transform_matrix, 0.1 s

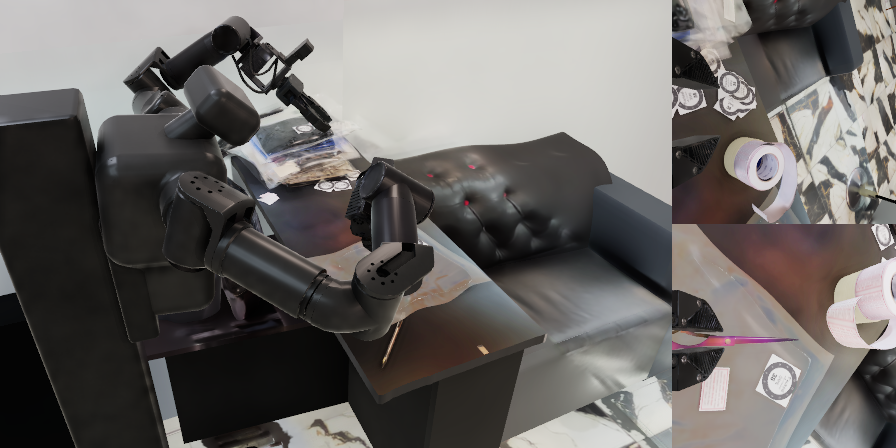R 409 -9 69, 33 43 -84, 79 -61 0, 15. L 403 398 211, 66 -24 -71, -34 -94 0, 45. Camera -24 -1018 844, 26 80 -54, 95 -30 0
right matrix: 0.512 0.792 0.334 0.409 0.667 -0.611 0.427 -0.009 0.542 0.004 -0.840 0.069; gripper: 0.015
left matrix: 0.666 -0.340 0.664 0.403 -0.241 -0.940 -0.240 0.398 0.706 0.000 -0.708 0.211; gripper: 0.045

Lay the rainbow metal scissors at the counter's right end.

right matrix: 0.598 0.699 0.393 0.426 0.585 -0.715 0.383 -0.070 0.548 0.001 -0.836 0.069; gripper: 0.000
left matrix: 0.666 -0.340 0.663 0.403 -0.241 -0.940 -0.240 0.398 0.705 -0.001 -0.709 0.211
